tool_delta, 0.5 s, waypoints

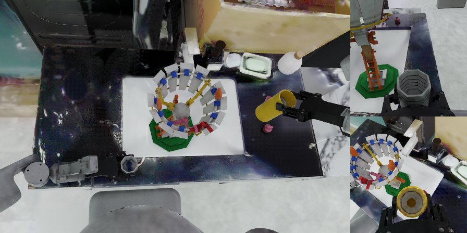R 371 570 240, -57 65 49, 74 15 66, 50. L -21 847 108, 95 26 16, 16 0 -99, 50. Camera 881, 14 94 31, 99 -15 0

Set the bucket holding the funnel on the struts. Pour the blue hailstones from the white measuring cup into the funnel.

R578396543525497472457 L500500500500500500459
